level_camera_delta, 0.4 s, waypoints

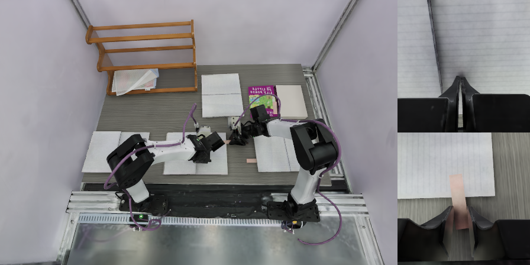R 111 930 453, -83 55 3, 3 -1 100, 18. L -26 928 364, 2 90 43, 100 0 -4, 0. Camera 949, -4 88 47, 100 5 0

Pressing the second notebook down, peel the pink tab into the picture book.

R502494494497500498487 L498508498498499502500
